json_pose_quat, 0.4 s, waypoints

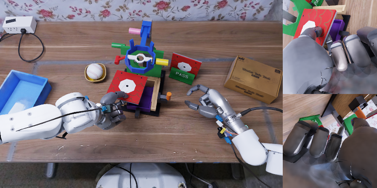R 503 -184 129, 30 85 -44, -93 36 6, 22, tips -45 -145 233, -43 -175 233, -19 -143 134, -1 -140 129, 18 -149 122. L 504 43 154, 55 -80 -25, -30 9 -95, 5, tips -52 158 220, -52 171 222, -29 149 127, -8 150 123, 8 157 114. Camera 149 -4 863, 46 -1 -89, -4 -100 -1
{"right": {"position": [0.503, -0.184, 0.129], "rotation": [0.421, -0.466, 0.708, 0.322], "gripper": 0.022, "thumb": [-0.045, -0.145, 0.233], "index": [-0.043, -0.175, 0.233], "middle": [-0.019, -0.143, 0.134], "ring": [-0.001, -0.140, 0.129], "little": [0.018, -0.149, 0.122]}, "left": {"position": [0.504, 0.043, 0.154], "rotation": [0.123, -0.307, 0.729, -0.599], "gripper": 0.005, "thumb": [-0.052, 0.158, 0.220], "index": [-0.052, 0.171, 0.222], "middle": [-0.029, 0.149, 0.127], "ring": [-0.008, 0.150, 0.123], "little": [0.008, 0.157, 0.114]}}

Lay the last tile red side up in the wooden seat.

{"right": {"position": [0.503, -0.184, 0.130], "rotation": [0.421, -0.466, 0.709, 0.322], "gripper": 0.024}, "left": {"position": [0.494, -0.002, 0.126], "rotation": [0.154, -0.344, 0.714, -0.590], "gripper": 0.000, "thumb": [-0.052, 0.157, 0.220]}}
